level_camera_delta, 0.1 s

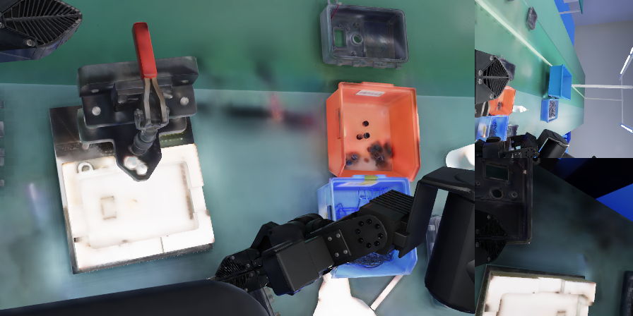R 223 803 9, -48 85 -24, -38 5 92, 4. L 1 486 200, 94 21 28, 28 0 -96, 0. Camera 866, 28 94 19, 96 -28 0

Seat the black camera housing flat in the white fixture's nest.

R499488497496518496496 L500500500
